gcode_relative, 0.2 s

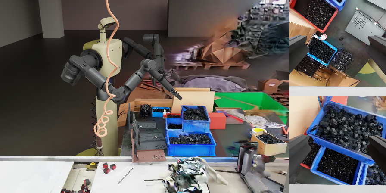R 558 -13 274, 55 44 -71, 61 -79 -1, 78. L 381 123 298, 10 -8 -99, -61 -80 0, 78. Camera 949 -1738 917, -32 88 -34, 94 34 0

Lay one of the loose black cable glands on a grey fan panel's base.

T1 G91 G1 X1.4 Y6.2 Z0.4 A-0.1 B-0.6 C0.7 S77.6
T2 G91 G1 X0.0 Y1.5 Z-0.3
